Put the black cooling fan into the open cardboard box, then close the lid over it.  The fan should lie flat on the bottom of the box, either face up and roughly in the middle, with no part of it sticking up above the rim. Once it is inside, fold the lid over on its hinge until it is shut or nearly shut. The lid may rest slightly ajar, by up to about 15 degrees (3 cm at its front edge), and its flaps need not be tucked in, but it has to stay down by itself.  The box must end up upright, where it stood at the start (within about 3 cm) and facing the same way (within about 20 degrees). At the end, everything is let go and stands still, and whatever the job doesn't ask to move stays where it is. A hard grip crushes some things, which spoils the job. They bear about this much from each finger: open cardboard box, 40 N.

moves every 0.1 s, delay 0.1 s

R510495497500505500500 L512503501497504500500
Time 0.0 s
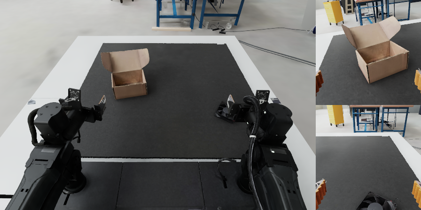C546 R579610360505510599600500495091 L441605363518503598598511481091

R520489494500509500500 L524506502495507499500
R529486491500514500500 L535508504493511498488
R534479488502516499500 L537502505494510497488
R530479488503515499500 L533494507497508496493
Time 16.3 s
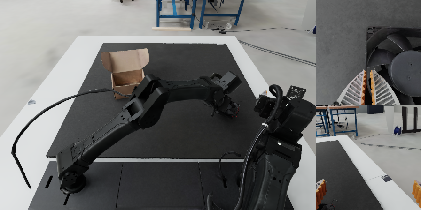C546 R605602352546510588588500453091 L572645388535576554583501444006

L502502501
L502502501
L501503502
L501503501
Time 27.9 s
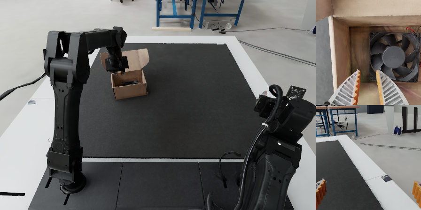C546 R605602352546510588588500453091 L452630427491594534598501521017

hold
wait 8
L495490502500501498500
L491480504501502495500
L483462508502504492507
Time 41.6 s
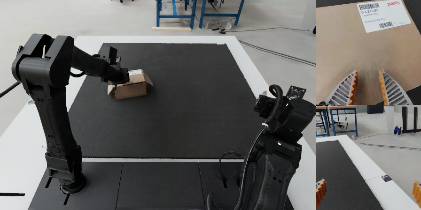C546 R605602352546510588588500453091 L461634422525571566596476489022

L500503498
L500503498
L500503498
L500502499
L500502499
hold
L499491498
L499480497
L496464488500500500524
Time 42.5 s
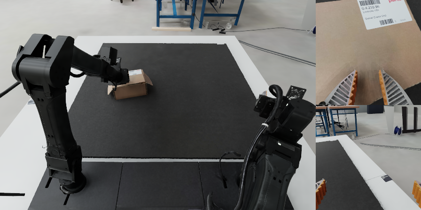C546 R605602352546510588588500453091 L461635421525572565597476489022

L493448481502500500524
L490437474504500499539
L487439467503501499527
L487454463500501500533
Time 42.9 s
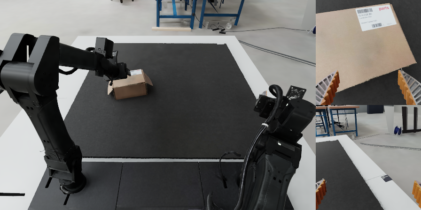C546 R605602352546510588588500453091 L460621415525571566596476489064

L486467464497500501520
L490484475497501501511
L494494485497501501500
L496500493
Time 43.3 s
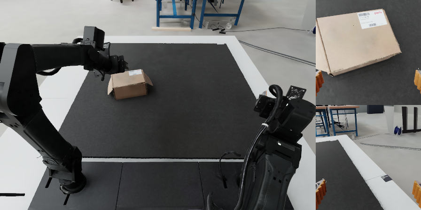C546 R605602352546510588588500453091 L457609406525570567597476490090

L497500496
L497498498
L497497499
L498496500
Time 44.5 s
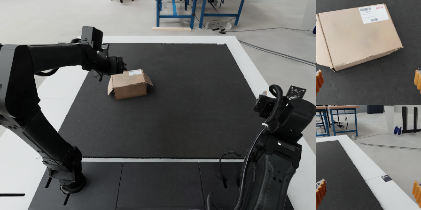C546 R605602352546510588588500453091 L456609405525572565597477489090

hold
hold
hold
hold
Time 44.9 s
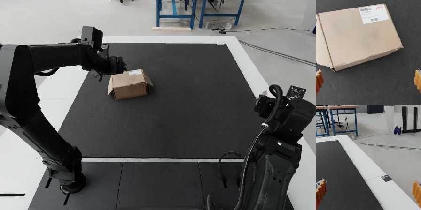C546 R605602352546510588588500453091 L456609405525572565597477489090

hold
hold
hold
hold
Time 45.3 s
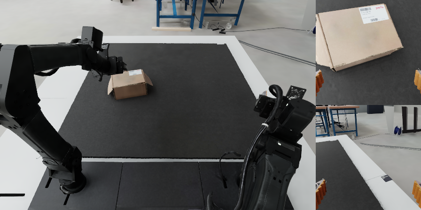C546 R605602352546510588588500453091 L456609405525572565597477489090

done
